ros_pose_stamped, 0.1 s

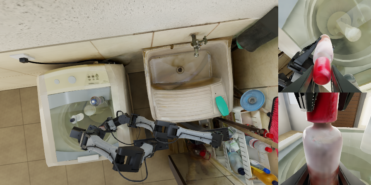R 129 491 128, -30 95 -4, 95 30 2, 38. L 130 489 216, -1 -3 -100, 59 81 -3, 27. Camera 287 228 1379, 4 -1 -100, -14 -99 0
right_pose: {position: {x: 0.1292, y: 0.4910, z: 0.1280}, orientation: {x: -0.418, y: -0.586, z: -0.416, w: 0.556}}
right_gripper: {position: 0.0381}
left_pose: {position: {x: 0.1298, y: 0.4893, z: 0.2162}, orientation: {x: -0.309, y: -0.951, z: 0.014, w: 0.000}}
left_gripper: {position: 0.0272}

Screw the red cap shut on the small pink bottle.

right_pose: {position: {x: 0.1292, y: 0.4910, z: 0.1281}, orientation: {x: -0.418, y: -0.587, z: -0.416, w: 0.556}}
right_gripper: {position: 0.0000}
left_pose: {position: {x: 0.1285, y: 0.4856, z: 0.1991}, orientation: {x: -0.399, y: -0.917, z: 0.023, w: 0.004}}
left_gripper: {position: 0.0000}
